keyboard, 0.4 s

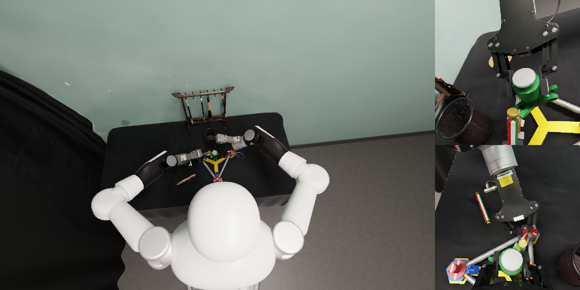R -37 1098 480, -79 61 -8, -10 0 99, 34. L -107 1164 505, 70 57 43, 27 35 -90, 14. Camera 1267, -2 90 44, 100 2 0

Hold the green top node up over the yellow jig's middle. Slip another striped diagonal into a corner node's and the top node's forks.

R> x34 L> a1 r1 x14
